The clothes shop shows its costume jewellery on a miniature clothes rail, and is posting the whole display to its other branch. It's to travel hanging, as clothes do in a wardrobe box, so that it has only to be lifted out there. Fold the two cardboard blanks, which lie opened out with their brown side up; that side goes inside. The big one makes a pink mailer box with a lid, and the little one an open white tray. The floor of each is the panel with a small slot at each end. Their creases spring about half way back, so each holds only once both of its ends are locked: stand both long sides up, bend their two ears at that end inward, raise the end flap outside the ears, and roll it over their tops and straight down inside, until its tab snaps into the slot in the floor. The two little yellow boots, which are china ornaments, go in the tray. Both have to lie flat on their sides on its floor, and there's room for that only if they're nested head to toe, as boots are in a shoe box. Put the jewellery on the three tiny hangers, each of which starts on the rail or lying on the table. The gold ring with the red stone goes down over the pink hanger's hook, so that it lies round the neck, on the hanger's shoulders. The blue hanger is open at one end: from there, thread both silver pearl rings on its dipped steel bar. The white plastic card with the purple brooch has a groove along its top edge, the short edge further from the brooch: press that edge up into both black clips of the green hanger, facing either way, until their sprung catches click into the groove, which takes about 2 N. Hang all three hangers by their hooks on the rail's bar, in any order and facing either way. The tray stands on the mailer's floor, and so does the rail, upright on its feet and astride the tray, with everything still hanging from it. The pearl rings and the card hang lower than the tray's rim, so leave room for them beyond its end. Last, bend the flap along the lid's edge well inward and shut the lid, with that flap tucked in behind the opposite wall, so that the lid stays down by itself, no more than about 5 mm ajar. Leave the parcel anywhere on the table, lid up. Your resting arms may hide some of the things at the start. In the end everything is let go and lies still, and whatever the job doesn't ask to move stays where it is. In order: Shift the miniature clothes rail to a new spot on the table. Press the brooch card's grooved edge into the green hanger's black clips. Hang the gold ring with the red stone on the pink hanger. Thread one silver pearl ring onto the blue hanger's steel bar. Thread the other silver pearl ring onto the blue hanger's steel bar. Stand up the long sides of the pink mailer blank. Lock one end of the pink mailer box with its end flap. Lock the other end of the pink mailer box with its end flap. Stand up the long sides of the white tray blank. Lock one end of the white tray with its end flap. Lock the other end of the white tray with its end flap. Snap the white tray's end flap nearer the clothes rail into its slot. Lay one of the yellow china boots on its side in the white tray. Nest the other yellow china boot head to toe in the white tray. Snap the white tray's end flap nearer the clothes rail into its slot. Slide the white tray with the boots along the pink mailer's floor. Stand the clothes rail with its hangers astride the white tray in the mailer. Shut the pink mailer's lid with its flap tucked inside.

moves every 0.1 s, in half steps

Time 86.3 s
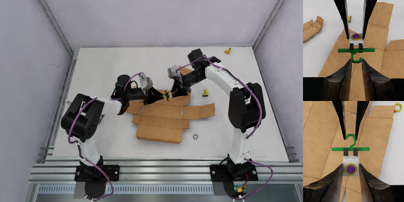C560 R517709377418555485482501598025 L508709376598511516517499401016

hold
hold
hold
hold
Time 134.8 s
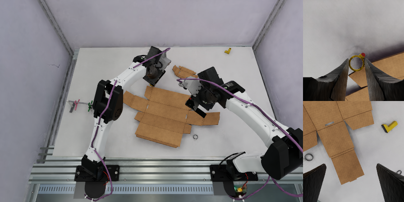C560 R554705360478589540562481576084 L496730409519589541578512438026

R632508445463598508500 L567472572547410479490
R626508439463598508500 L570468571556412468490
R619506435464598509500 L569470568560416461490
R613504434466596510500 L569478568562416457490
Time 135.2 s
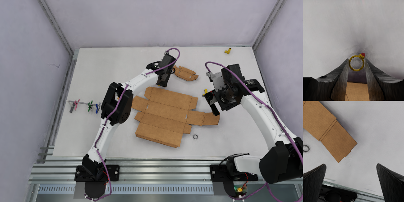C560 R574705354492593535592494538084 L506732413502578562595519473026

R607500433469596510500 L571486565563418456490
R601498434471596511500 L571494560563420456490
R563496449477566507500 L549496554550440462490
R529494466485538505500 L534498550538460467490
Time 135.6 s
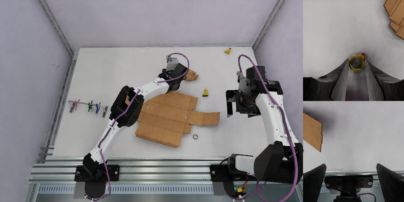C560 R589705347501597526600500496084 L514735416487563577599514505026

R503492483492514502500 L518504541522478474490
R498492492495504501500 L515510534513488478490
R499492495 L512508528508494482490
R498492496 L509508524505496487490
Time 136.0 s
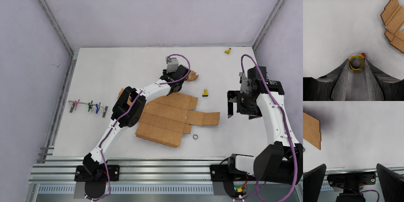C560 R590705345501597524600501491084 L516735418485557581599506514026

R498494496 L507508520503498488490
L505508519502498489490
L506508517502500489490
L506508517502500489490
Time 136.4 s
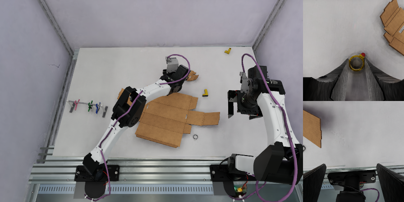C560 R590704345501597523600501490084 L516735418485556581599505515026

L506508517501500491490
R501502503 L504508514500500493490
R501502503 L501508510499500495490
L499506506
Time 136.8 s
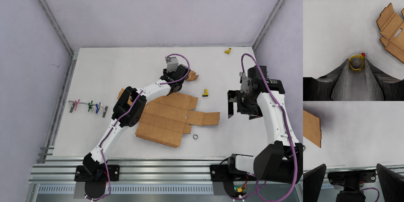C560 R590704344501597522600501490084 L517735420487555582599501515026

L496506502
L496506500
L495506497
L496506495
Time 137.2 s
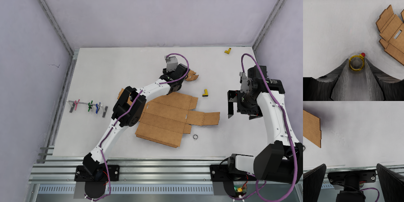C560 R590704345501598522600501490084 L517735421487555582599500515026

L495506497
L495506497
L495506497
L496506495
L495506497
L495506497497500501517
L498506496497500501517
L498506496497500501516
L500504496
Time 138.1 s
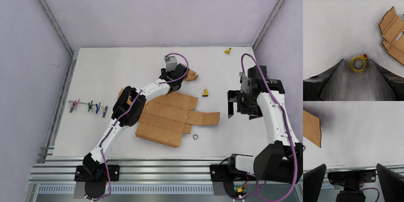C560 R590704345501598522600501490084 L516735421486555582599500516041

L501504494
L501504494
L501504494
L501504494
L501504494
L501504494
L501504494
L501504494
L501504494
L501504494
L501504494
L501504494
L501504494
L501504494
L501504494
L501504494
R490480513500502496500 L501474494
R482460527502504492500 L501442494
R454478566508510482489 L501412494
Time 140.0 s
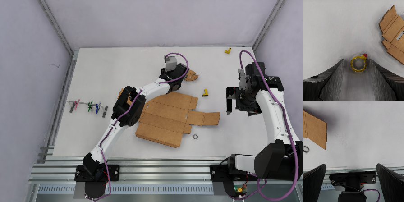C560 R587701349502597526600501492083 L516735421487558581599501516041

R438510586510516471489 L503382495
R424544602513524466482 L506386501505500499500
R424552618521532464490 L512390512513500494500
R425542632538538467484 L461396507512500488500
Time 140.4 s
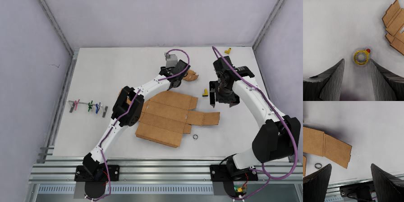C560 R572707362515595527599487491064 L515733418485563576599507514041

R424532638548538470491 L408402499505502487500
R417528639555536474486 L362388494503504483495
R411528636556534475492 L345364504505506480494
R407528631559534479488 L360342513516510472492
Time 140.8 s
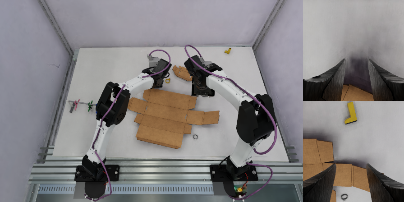C560 R558714379527587540596479480050 L493734412483573566598510515037

R404526625561532482493 L382334508522516471500
R400524620563530488495 L392346495527520474494
R399520617565528492500 L390362489529522475500
R392518613569526496500 L383382482532524477493
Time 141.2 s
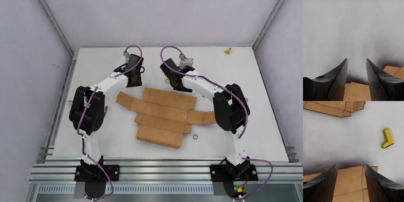C560 R539721396536574557592481467044 L469723406492578562599500513031

R391518608570526499500 L377392481535524479500
R395524596566524502500 L376396478542526483493
R402530589564522505500 L380394479548528486500
R445516563547518502500 L382394475554528490495
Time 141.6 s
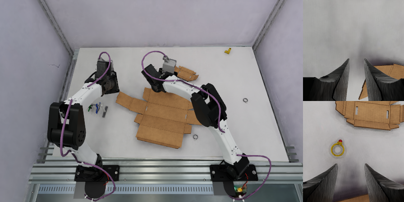C560 R519729410538557573591493458044 L445721395501578562599491510023

R484498539532516500500 L382394473560530493500
R510478522522514499500 L383404466564530501500
R517466519517512498500 L383414462569532505500
R520472514515512497500 L387430459571532514500
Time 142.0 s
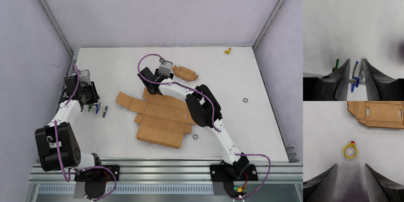C560 R514732413539551577590499456044 L420719380510568572598481504021

R520476509512510495500 L389442456572532519500
R518480508510508494500 L388444451576532528500
R515484506506506497500 L387448439576530537500
R511488504 L413482451565528540500
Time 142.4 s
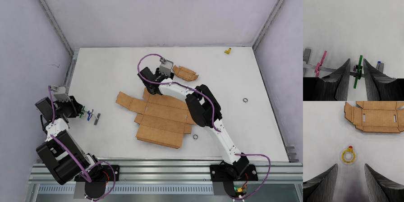C560 R515730414542547578588499453044 L403718370513550586598481497021

R508492502 L442520468551526539500
R506494501 L478518494535524535500
R503496499 L494510503522516527500
L497492505513508521500
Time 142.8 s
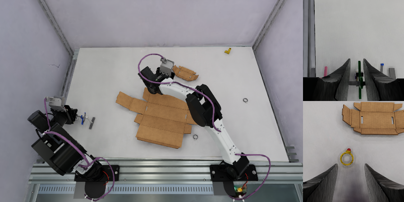C560 R516730415543546578588499452044 L396721366518532593598494483021

R499496497 L497498498504500514500
R499496497 L497500498502500513500
R499496497 L498500496500500512500
R499498497 L498500496500498512500
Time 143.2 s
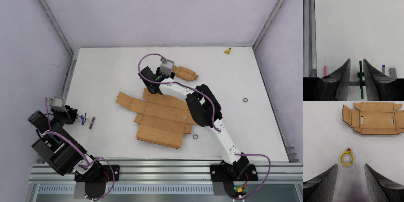C560 R516729415543546578588499452044 L396720366518531593598497482021

R499498497 L495500497499498509500
L497502498
L496502500
R499504497
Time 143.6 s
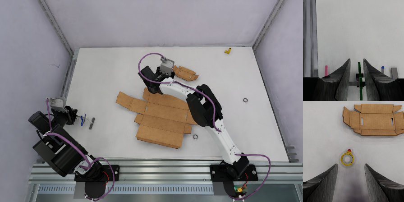C560 R516728415543546578588500452044 L396720366517531593598499482021

R499506497
R498506499
R498506499
R498506499
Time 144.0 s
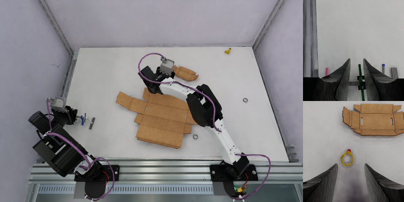C560 R516728415543546578588500452044 L396720366517531593598500482021

R498506499
R498506499
R498506499
R498506499
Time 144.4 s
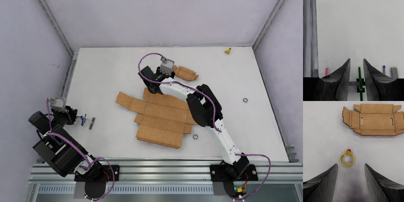C560 R516728415543546578588500452044 L396720366517531593598500482021

R498506499
R498506499
R499512509
R501520519
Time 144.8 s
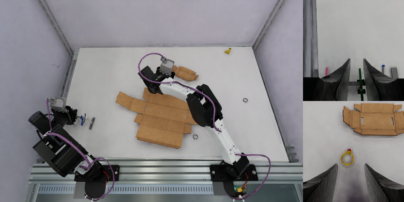C560 R516728415543546578588500452044 L396720366517531593598500482021

R500520521
R502524529
R500528532
R498534531
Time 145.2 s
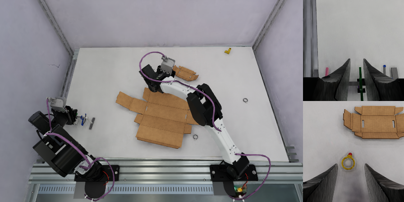C560 R517729417543547578587501451044 L396720366517531593598500482021

R497532526
R495532520
R496532519
R497532517
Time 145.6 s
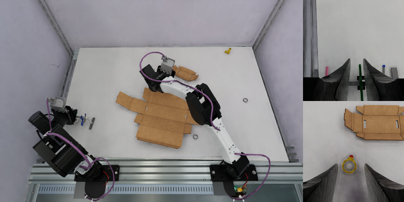C560 R517731419543547577588500452044 L396720366517531593598500482021

R499534518
R498532515
R500530512
R499528509
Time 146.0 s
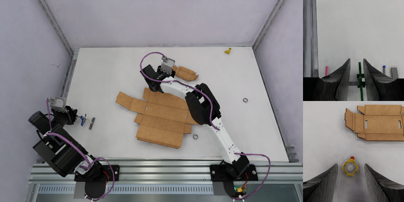C560 R517732420542547578588501452044 L396720366517531593598500482021

R498524508
R498524508
R499524509
R499522506
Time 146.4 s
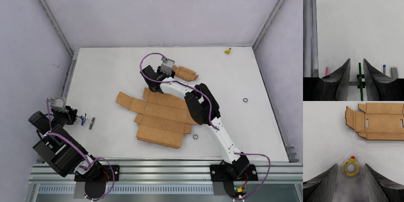C560 R517734420542547578588500452044 L396720366517531593598500482021

R499512506
R499500506
hold
hold
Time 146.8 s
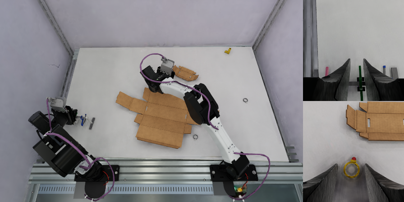C560 R517736421543546578588500452044 L396720366517531593598500482021

hold
hold
hold
hold
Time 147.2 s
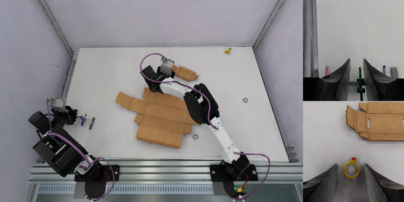C560 R517736421543547578588500452044 L396720366517531593598500482021

hold
hold
hold
hold
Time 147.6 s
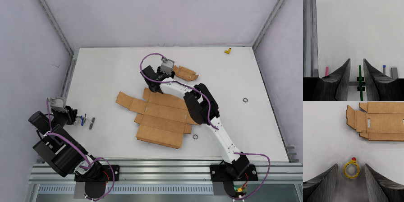C560 R517736421543547578588500452044 L396720366517531593598500482021

hold
hold
hold
hold
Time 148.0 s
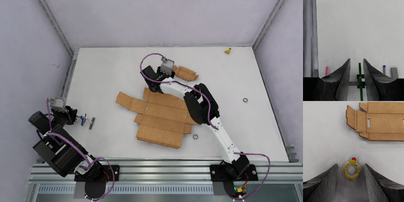C560 R517736421543547578588500452044 L396720366517531593598500482021

R499502497
hold
R499504497
R499504497
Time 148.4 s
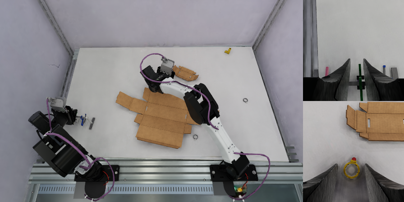C560 R517736421543547578588500452044 L396720366517531593598500482021

R499504497
R499504497
R499504497
R499504497
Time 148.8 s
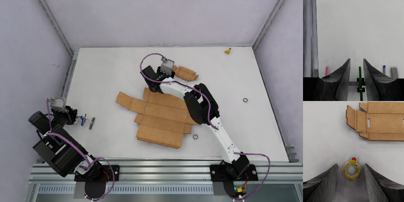C560 R517736421543547578588500452044 L396720366517531593598500482021

R499504497
R499504497
R499504497
R499504497
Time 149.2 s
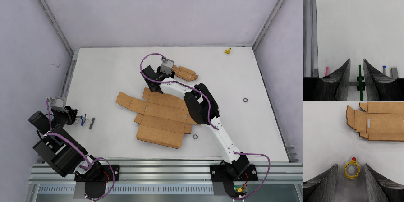C560 R517736421543547578588500452044 L396720366517531593598500482021

R499504497
R499504497
R501504498
hold
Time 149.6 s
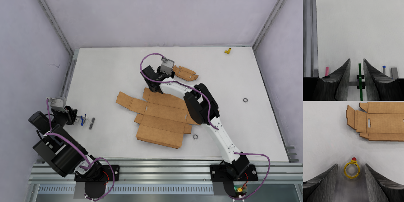C560 R517736421542546578588500452044 L396720366517532593598500482021

R501504498
R501504498
R501504498
R503502499
R503502499499500497460
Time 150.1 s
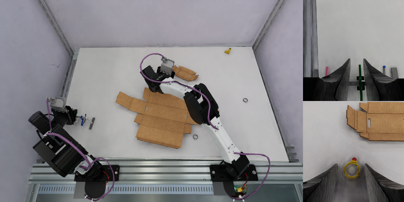C560 R517736421542546578588500452038 L396720366517532593598500482021

R503504499499500497460
R502504497499500497468
R504502498499500497475
R504502498499500497475
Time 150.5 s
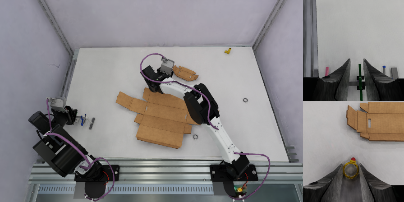C560 R517736421542546578588501452026 L396720366517532593598500482021

R504502498498500499475
R502502497
R502502497
R502504497
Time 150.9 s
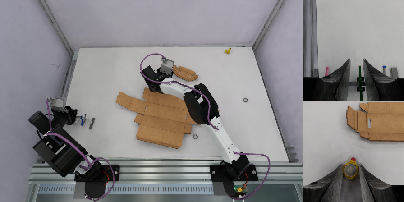C560 R517736421543546578588501452026 L396720366517532593598500482021

R502502497
R499502497
R500502496
R499502497
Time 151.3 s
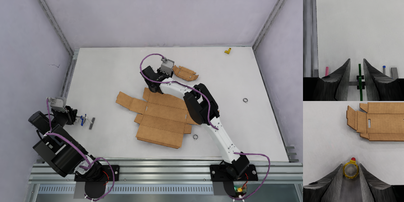C560 R517736421543546578588501452026 L396720366517532593598500482021

R501502498
hold
hold
R499502497
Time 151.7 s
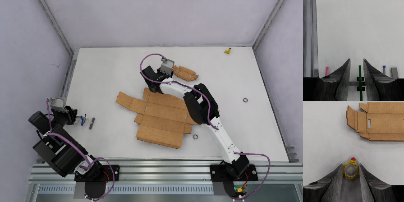C560 R517736421543546578588501452026 L396720366517532593598500482021

hold
hold
hold
hold
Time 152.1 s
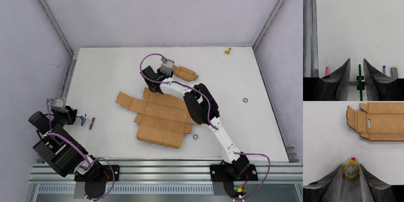C560 R517736421543546578588501452026 L396720366517532593598500482021

hold
hold
R498484499
R498466499
R498450499
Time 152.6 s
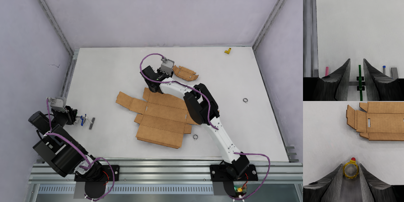C560 R517736421543547577588500452026 L396720366517532593598500482021

R500434500
R498436503
R498438508508502502490
R496438511511502504490
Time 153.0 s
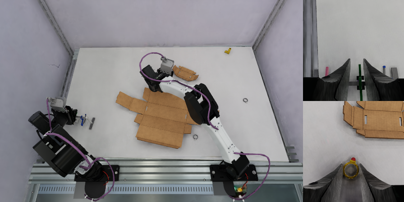C560 R517736419543550575588494453026 L396720366517532593598500482021

R495438513513502505490
R494438518517502507490
R493438517517502507490
R493440517517502507490
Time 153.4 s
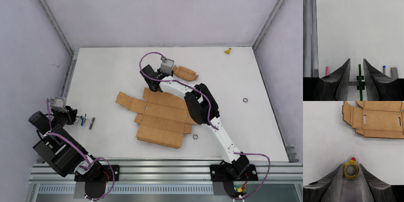C560 R518735418543550575588494453026 L396720366517532593598500482021

R493444517515502506490
R495454516513502505490
R496470514512502503490
R499488509509502501490
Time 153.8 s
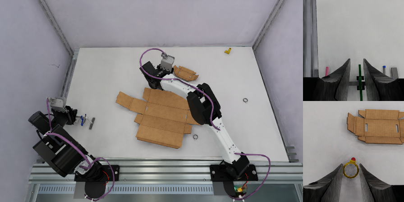C560 R516728420541548577588499453026 L396720366517532593598500482021

R500498507505504499490
R505502503
R504504500
R504510498
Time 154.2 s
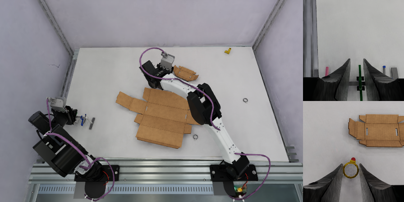C560 R516726421542546578588501452026 L396720366517532593598500482021

R502512497
R502514497
R502514497
R502514497
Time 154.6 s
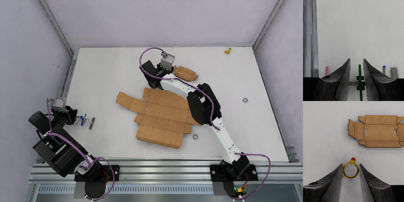C560 R517726421543546578588501452026 L396720366517532593598500482021

R502514497
R501514498
R501514498
R501514498
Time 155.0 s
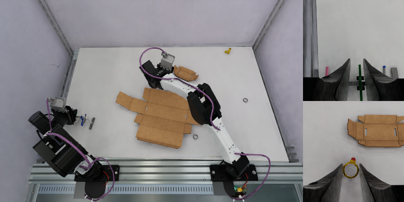C560 R517726421543546578587501451026 L396720366517532593598500482021

R500512500
R500510500
R498508499
hold
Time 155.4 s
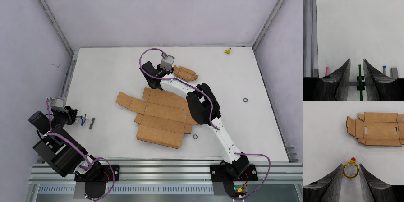C560 R517728421543546577587499451026 L396720366517532593598500482021

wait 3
L497492501
L497486501
L496478502
L498472503
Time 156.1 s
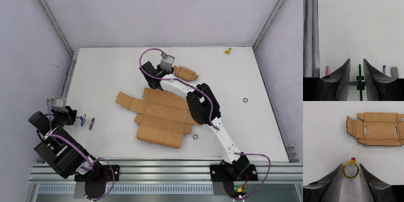C560 R517728421543546577587499451026 L396721365515534593599500485021

L501456505
L502440508505504499500
L502426508509506501500
L500412512512508503500
